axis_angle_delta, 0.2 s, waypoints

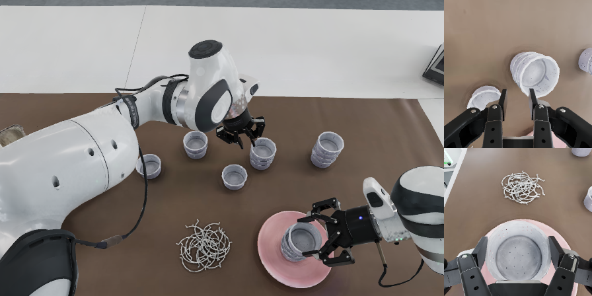R 354 -185 123, -1 77 -63, 100 -2 -4, 76. L 630 -71 117, 1 -33 -94, 3 -94 33, 32. Camera 151 16 792, 56 -2 -83, 0 -100 2

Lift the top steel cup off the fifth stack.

right position: 0.8 0.0 -0.2; rotation: -0.51 -0.09 -0.86 0.2; gripper: 3.6
left position: 0.6 -0.2 -0.2; rotation: 0.38 -0.78 0.49 0.6; gripper: 3.2
